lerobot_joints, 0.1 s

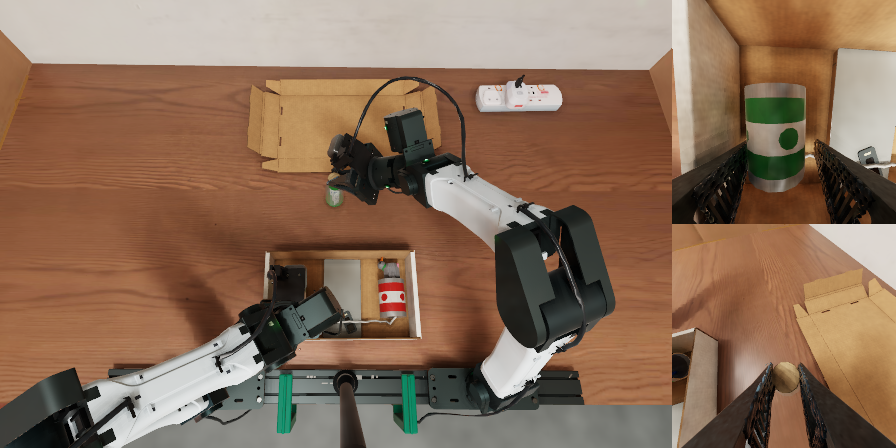R joints 21 113 70 -10 -42 -39, 396 23 112, 19 79 -59, 97 -24 -2, 26. L joints -60 71 26 -32 -16 -60, 146 100 32, 35 -4 -94, 3 -100 5, 66. Camera 65 30 790, 32 -1 -95, 0 -100 1
{"right_j1.pos": 21.4, "right_j2.pos": 112.7, "right_j3.pos": 70.4, "right_j4.pos": -10.1, "right_j5.pos": -42.2, "right_j6.pos": -39.3, "right_grip.pos": 27, "left_j1.pos": -60.4, "left_j2.pos": 71.2, "left_j3.pos": 26.4, "left_j4.pos": -31.9, "left_j5.pos": -15.8, "left_j6.pos": -59.7, "left_grip.pos": 69}

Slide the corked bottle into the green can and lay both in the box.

{"right_j1.pos": 21.5, "right_j2.pos": 112.7, "right_j3.pos": 70.1, "right_j4.pos": -10.0, "right_j5.pos": -41.9, "right_j6.pos": -39.2, "right_grip.pos": 16, "left_j1.pos": -59.5, "left_j2.pos": 72.2, "left_j3.pos": 26.8, "left_j4.pos": -32.4, "left_j5.pos": -15.5, "left_j6.pos": -58.8, "left_grip.pos": 68}
